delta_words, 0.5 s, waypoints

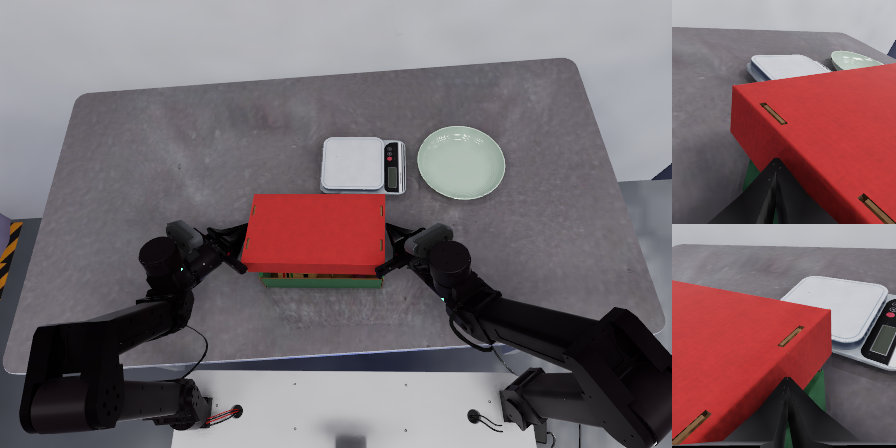R 65 759 324, -55 32 77, 83 17 52, 0. L -227 772 338, 64 25 72, 76 -25 -59, 0. Camera 878, -5 91 41, 100 5 0

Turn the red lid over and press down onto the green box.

R left 6 up 9 near 1 tipaway 2 ccw 1 tipleft 1 L right 5 up 8 near 1 tipaway 2 cw 2 tipright 1
